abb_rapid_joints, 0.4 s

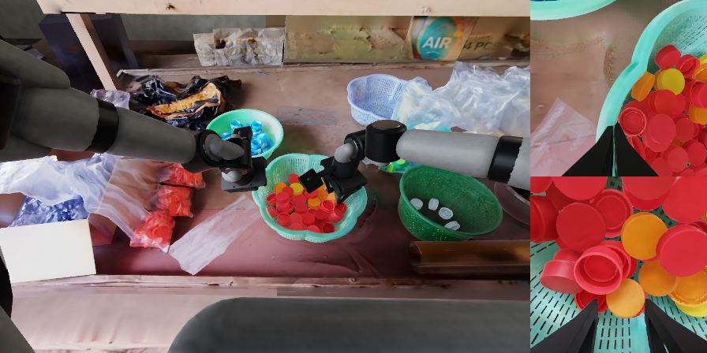R joints -51 40 -67 -99 -23 25 -71, 497 -115 46, 0 0 -100, 91 41 0, 37. L joints -76 38 -101 -92 123 5 18, 501 87 86, 46 -31 -83, -11 -95 30, 1. Torso joints 612. Base. Camera 62 59 564, 69 1 -72, 2 -100 0
T_ROB_R: MoveAbsJ [-51.4,40.0,-67.3,-98.5,-23.3,24.7,-70.8], vmax, fine, tool0;
T_ROB_R: g_MoveTo 37.2;
T_ROB_L: MoveAbsJ [-76.2,37.8,-101.0,-91.5,123.5,5.1,17.6], vmax, fine, tool0;
T_ROB_L: g_MoveTo 0.7;
Set_torso [611.9];
Set_base [0.0,0.0,0.0];

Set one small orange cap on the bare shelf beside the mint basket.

T_ROB_R: MoveAbsJ [-50.5,39.3,-67.3,-97.3,-23.9,24.2,-70.2], vmax, fine, tool0;
T_ROB_R: g_MoveTo 38.9;
T_ROB_L: g_MoveTo 0.0;
Set_base [-0.1,0.0,0.0];
